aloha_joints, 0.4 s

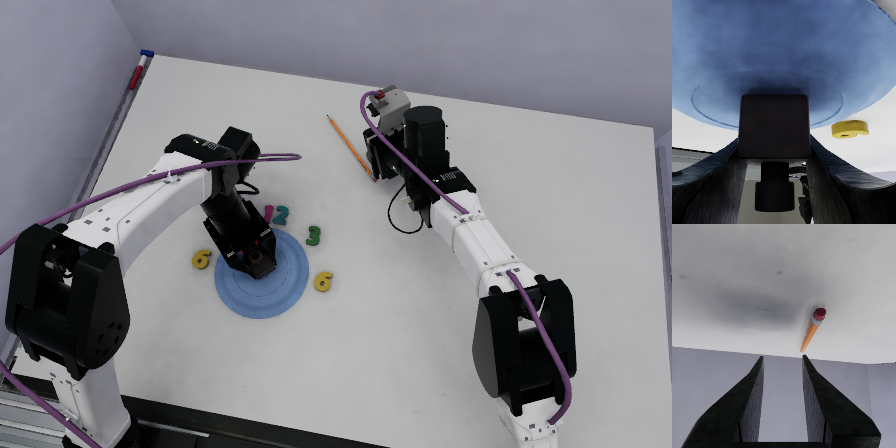R joints 25 146 118 -4 -15 -8, 593 5 43, 64 56 -53, -66 76 0, 31. L joints -12 123 93 -69 15 -55, 327 170 40, -20 -22 -95, 71 -70 1, 38. Camera 145 1 779, 36 7 -93, 19 -98 0
[-0.201, 2.145, 1.617, -1.210, 0.254, -0.964, 0.41, 0.429, 2.555, 2.065, -0.076, -0.254, -0.141, 0.33]

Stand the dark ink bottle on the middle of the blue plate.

[-0.206, 2.151, 1.616, -1.243, 0.279, -0.964, 0.00, 0.429, 2.564, 2.093, -0.071, -0.287, -0.161, 0.33]
